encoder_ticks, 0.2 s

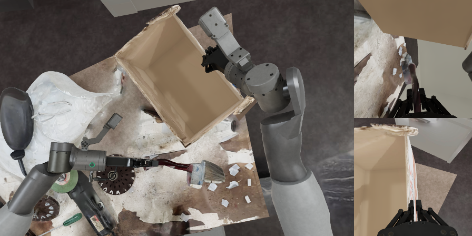R joints 45 45 -24 -74 22 59 40, 620 -332 223, 62 30 -72, 43 -90 0, 5. L joints -49 23 65 -74 -140 62 17, 357 -112 154, -27 -89 -38, -7 -38 92, 13. Camera 401 -294 875, 10 12 -99, -20 -97 -14
2559,2559,1774,1204,2295,2719,2501,5,1487,2315,2788,1207,459,2751,2236,13

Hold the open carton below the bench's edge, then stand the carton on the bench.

2562,2560,1775,1204,2297,2717,2504,0,1487,2315,2788,1207,459,2751,2236,0
